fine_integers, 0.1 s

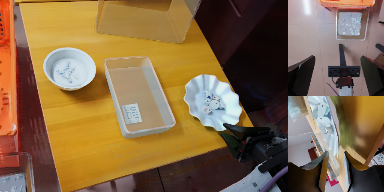R 204 -534 36, 88 2 -47, -47 3 -88, 29. L 270 274 310, 47 -1 -88, -1 -100 0, 87. Camera -6 7 704, 43 -40 -81, -30 -91 29
20407,-53424,3562,-15370,15616,-9024,2886,26958,27417,30954,30436,-89,7553,8700

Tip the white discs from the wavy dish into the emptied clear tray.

22419,-53762,2811,-15538,15770,-9249,2956,26951,27412,30965,30434,-93,7556,8700
